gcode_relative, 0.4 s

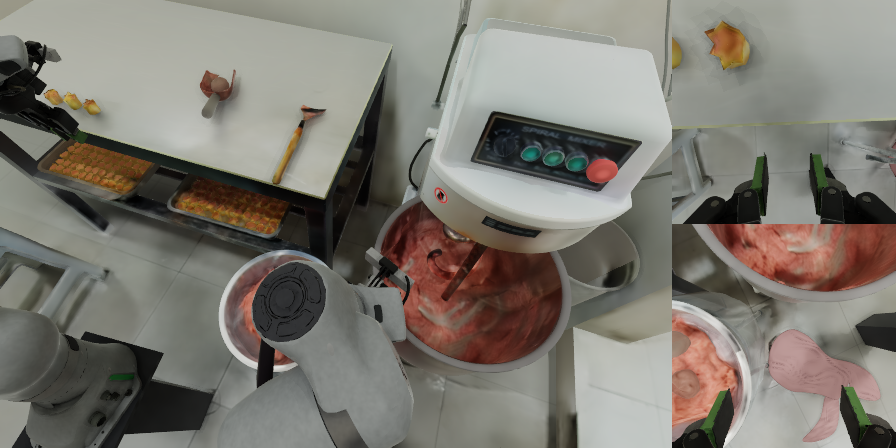R 189 -53 762, 22 -21 -95, -48 -87 8, 88. L 431 657 845, 24 -8 -97, -8 -99 6, 38. Camera 40 -43 1353, 51 12 -85, 24 -97 0

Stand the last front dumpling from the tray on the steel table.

T1 G91 G1 X0.0 Y0.0 Z0.0 A0.0 B0.0 C0.0 S87.5
T2 G91 G1 X-28.1 Y-11.6 Z-36.7 A0.1 B2.8 C-0.1 S37.6
